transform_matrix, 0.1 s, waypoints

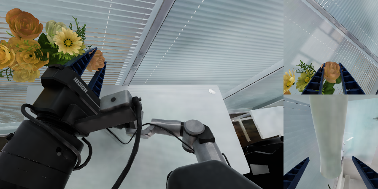R 448 201 151, 36 93 7, -93 36 0, 101. L 367 156 577, 88 -47 -1, -31 -56 -76, 32. Camera 163 200 856, 39 -37 -84, -18 -93 32
right matrix: 0.027 -0.934 0.358 0.448 0.068 0.359 0.931 0.201 -0.997 -0.001 0.073 0.151; gripper: 0.101
left matrix: -0.356 -0.314 0.880 0.367 -0.676 -0.564 -0.474 0.156 0.645 -0.764 -0.011 0.577; gripper: 0.032

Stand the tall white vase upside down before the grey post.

right matrix: 0.014 -0.933 0.360 0.455 0.067 0.360 0.930 0.219 -0.998 0.011 0.067 0.154
left matrix: -0.361 -0.312 0.879 0.366 -0.676 -0.561 -0.477 0.156 0.642 -0.766 -0.008 0.578; gripper: 0.000
